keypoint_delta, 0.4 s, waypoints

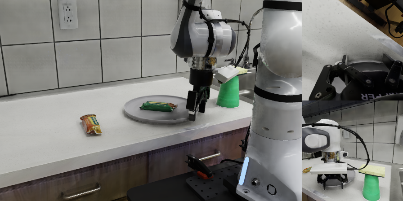R 156 396 993, -5 100 0, -47 -2 -88, 88. Camera 402, 0 32 95, 100 0 0

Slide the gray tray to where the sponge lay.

R417509529510497500513502499
